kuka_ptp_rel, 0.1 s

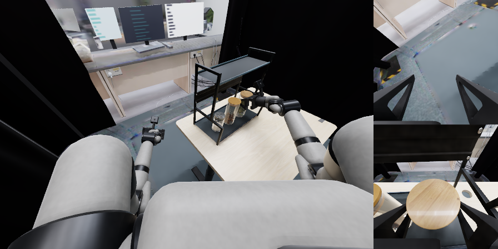R joints -11 31 8 -95 18 29 -43, 670 -283 122, 77 50 -40, 54 -84 -1, 88. L joints 5 14 1 -97 -1 40 0, 598 286 -77, 75 15 -65, 0 -98 -22, 89. Torso joints 440. Base. Camera 62 60 536, 70 1 -71, -1 -100 -2

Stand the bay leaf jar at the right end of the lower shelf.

R: PTP_REL {A1 0.27, A2 0.03, A3 0.17, A4 -1.04, A5 0.00, A6 0.00, A7 0.00}
R: GRIP(89.5)
